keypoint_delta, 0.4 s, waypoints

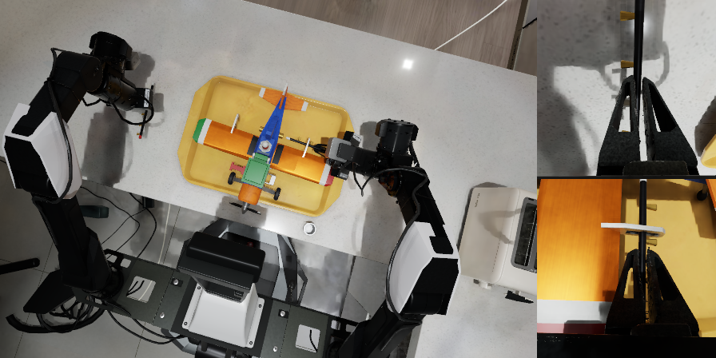R 121 732 135, -73 59 35, 32 -15 93, 5. L -319 766 252, 10 99 6, 99 -10 -9, 5. Camera 810, -1 100 9, 100 1 0

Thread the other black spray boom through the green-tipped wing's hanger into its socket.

R500500500502499505498501495 L506497511511497497534495521
